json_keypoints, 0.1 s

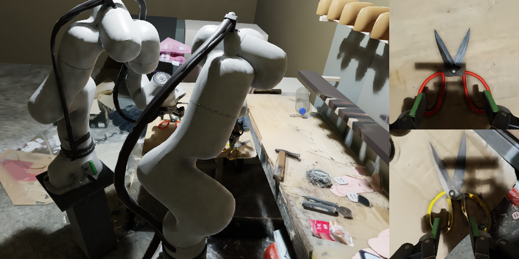R 523 -11 48, 23 0 -97, -1 -100 0, 39. L 480 318 46, 38 34 -86, 65 -76 0, 79. Camera -321 -675 840, 58 60 -56, 72 -70 0
{"right": {"points": [495.3, -11.1, 164.4, 523.6, 18.4, 47.8, 522.9, -40.6, 47.7]}, "left": {"points": [433.8, 278.0, 149.1, 511.9, 280.9, 45.5, 447.5, 355.6, 46.0]}}

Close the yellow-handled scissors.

{"right": {"points": [496.1, -13.0, 158.0, 524.7, 16.5, 41.4, 523.4, -42.9, 41.2]}, "left": {"points": [432.7, 278.1, 142.8, 510.7, 280.6, 39.1, 446.4, 355.2, 39.4]}}
